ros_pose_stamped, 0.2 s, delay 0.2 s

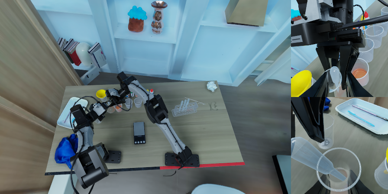R 315 227 78, -49 73 -48, 84 55 -1, 26. L 279 230 137, 79 -53 -33, -62 -72 -33, 25. Camera -105 -13 987, 47 1 -88, 4 -100 1
right_pose: {position: {x: 0.3154, y: 0.2267, z: 0.0778}, orientation: {x: -0.413, y: -0.755, z: -0.237, w: 0.451}}
right_gripper: {position: 0.0256}
left_pose: {position: {x: 0.2791, y: 0.2302, z: 0.1371}, orientation: {x: 0.725, y: -0.370, z: 0.576, w: 0.068}}
left_gripper: {position: 0.0254}

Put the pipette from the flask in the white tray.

right_pose: {position: {x: 0.3153, y: 0.2267, z: 0.0776}, orientation: {x: -0.413, y: -0.755, z: -0.237, w: 0.451}}
right_gripper: {position: 0.0200}
left_pose: {position: {x: 0.2956, y: 0.2295, z: 0.1316}, orientation: {x: 0.733, y: -0.365, z: 0.572, w: 0.052}}
left_gripper: {position: 0.0259}
